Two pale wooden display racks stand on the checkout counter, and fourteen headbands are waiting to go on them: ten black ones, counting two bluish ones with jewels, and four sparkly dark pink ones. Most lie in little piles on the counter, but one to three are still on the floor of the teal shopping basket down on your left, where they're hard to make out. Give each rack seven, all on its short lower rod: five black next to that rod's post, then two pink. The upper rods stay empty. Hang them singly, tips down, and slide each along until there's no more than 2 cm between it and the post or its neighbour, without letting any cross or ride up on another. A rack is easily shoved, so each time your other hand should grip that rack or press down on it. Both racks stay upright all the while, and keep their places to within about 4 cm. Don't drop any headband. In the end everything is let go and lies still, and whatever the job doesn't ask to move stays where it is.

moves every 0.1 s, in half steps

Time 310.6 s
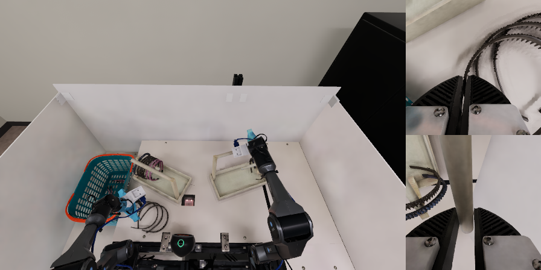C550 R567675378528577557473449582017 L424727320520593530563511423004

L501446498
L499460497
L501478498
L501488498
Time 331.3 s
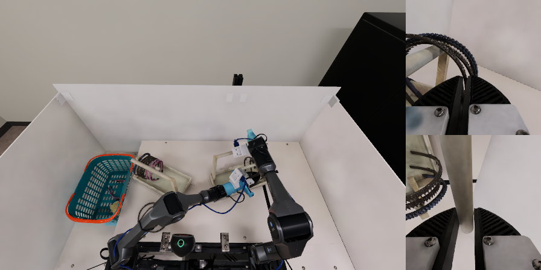C550 R567675378528577557473449582017 L579706350592497539537474411003

L516508493
L510508491
L506508490498504504514
L506508491500504504513
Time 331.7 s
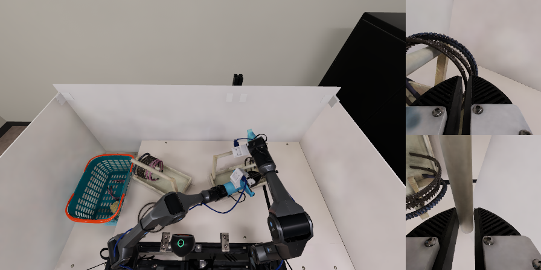C550 R567675378528577557473449582017 L580706350592497539537473411010

L506508491500502504509
L506508491
L503508493
L502506494
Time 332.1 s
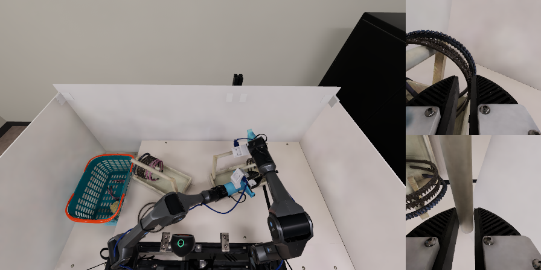C550 R567675378528577557473449582017 L580707349592498538537474411015

L502504496
hold
hold
hold
L483500493
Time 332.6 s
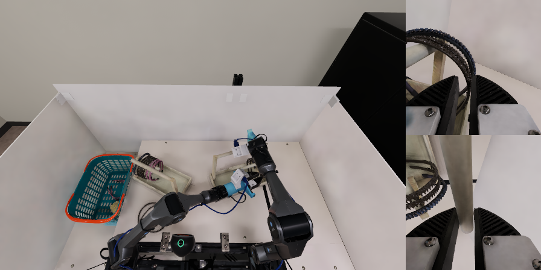C550 R567675378528577557473449582017 L580708349592499538537474411015

L464498487
L451494482
L447480483
L435474480497500497500
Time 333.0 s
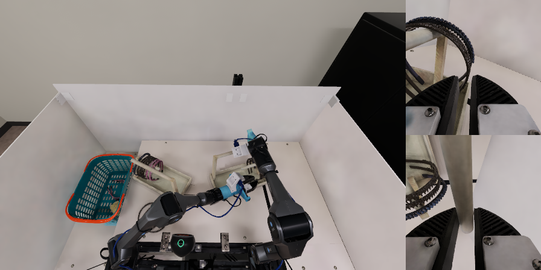C550 R567675378528577557473449582017 L574710344593503537536474411015

L424474475493498501500
L442476483494498500500
L442472483490496504500
L433472479485494509500
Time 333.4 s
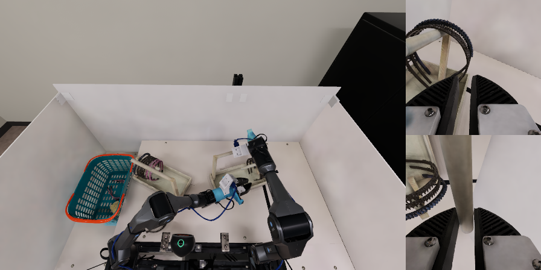C550 R567675378528577557473449582017 L564707340592508537538472412015

L420474474479492513500
L416476474478490517500
L416478474475490518500
L414480472475490518500
